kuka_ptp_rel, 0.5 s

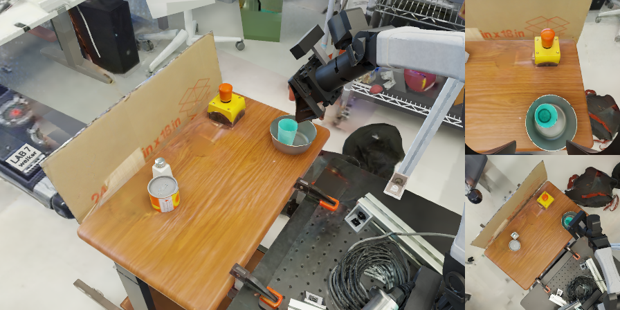R joints -33 112 87 -31 -22 -29, 418 -221 146, 65 3 -76, 5 -100 1, 69. Camera 166 420 706, 40 -55 -73, -81 -59 1

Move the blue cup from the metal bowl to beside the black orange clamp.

PTP_REL {A1 -0.29, A2 3.08, A3 2.49, A4 -0.17, A5 -0.08, A6 -0.50}
GRIP(69.2)
